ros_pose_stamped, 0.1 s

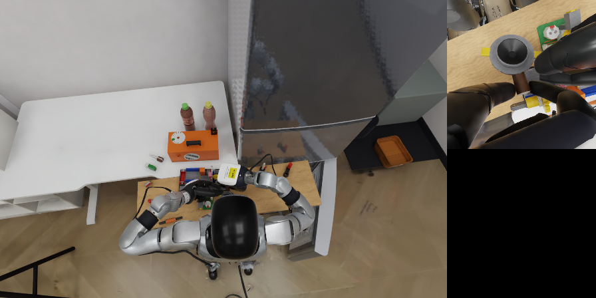R 223 3 137, -5 13 -99, 27 96 11, 17, tips -19 106 184, -18 136 193, -18 101 111, -38 101 107, -57 105 101. L 210 37 138, 7 -99 -12, 63 14 -77, 34, tips 10 95 192, 12 146 196, 12 102 112, 31 108 109, 50 113 101. Camera -112 24 1120, 46 -1 -89, -3 -100 -1
right_pose: {position: {x: 0.2227, y: 0.0030, z: 0.1372}, orientation: {x: -0.136, y: -0.988, z: -0.061, w: 0.035}}
right_gripper: {position: 0.0169}
right_thumb: {thumb_x: -0.0190, thumb_y: 0.1063, thumb_z: 0.1845}
right_index: {index_x: -0.0182, index_y: 0.1364, index_z: 0.1932}
right_middle: {middle_x: -0.0184, middle_y: 0.1005, middle_z: 0.1112}
right_ring: {ring_x: -0.0375, ring_y: 0.1013, ring_z: 0.1071}
right_little: {little_x: -0.0568, little_y: 0.1055, little_z: 0.1014}
left_pose: {position: {x: 0.2095, y: 0.0373, z: 0.1376}, orientation: {x: 0.225, y: 0.713, z: -0.616, w: 0.247}}
left_gripper: {position: 0.0339}
left_thumb: {thumb_x: 0.0097, thumb_y: 0.0954, thumb_z: 0.1920}
left_index: {index_x: 0.0116, index_y: 0.1457, index_z: 0.1959}
left_middle: {middle_x: 0.0123, middle_y: 0.1020, middle_z: 0.1121}
left_ring: {ring_x: 0.0314, ring_y: 0.1080, ring_z: 0.1092}
left_little: {little_x: 0.0496, little_y: 0.1131, little_z: 0.1010}

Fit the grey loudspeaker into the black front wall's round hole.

right_pose: {position: {x: 0.2218, y: 0.0016, z: 0.1369}, orientation: {x: -0.137, y: -0.988, z: -0.059, w: 0.040}}
right_gripper: {position: 0.0000}
right_thumb: {thumb_x: -0.0190, thumb_y: 0.1057, thumb_z: 0.1849}
right_index: {index_x: -0.0183, index_y: 0.1368, index_z: 0.1934}
right_ring: {ring_x: -0.0376, ring_y: 0.1012, ring_z: 0.1073}
left_pose: {position: {x: 0.2110, y: 0.0372, z: 0.1379}, orientation: {x: 0.233, y: 0.714, z: -0.612, w: 0.246}}
left_gripper: {position: 0.0307}
left_thumb: {thumb_x: 0.0097, thumb_y: 0.0953, thumb_z: 0.1920}
left_index: {index_x: 0.0116, index_y: 0.1459, index_z: 0.1959}
